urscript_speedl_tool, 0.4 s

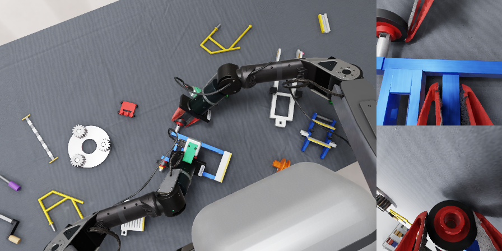R -23 893 229, -58 75 -32, 81 50 -31, 44. L 13 899 134, 25 71 65, 93 0 -36, 16. Camera 923, 0 97 23, 100 0 0

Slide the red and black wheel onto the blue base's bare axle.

speedl(in_tool([-0.020, 0.000, 0.012, 0.00, 0.00, 0.00]), a=5) # right
rq_move(255) # right
speedl(in_tool([0.001, 0.001, 0.000, 0.00, 0.00, 0.00]), a=5) # left
rq_move(255) # left
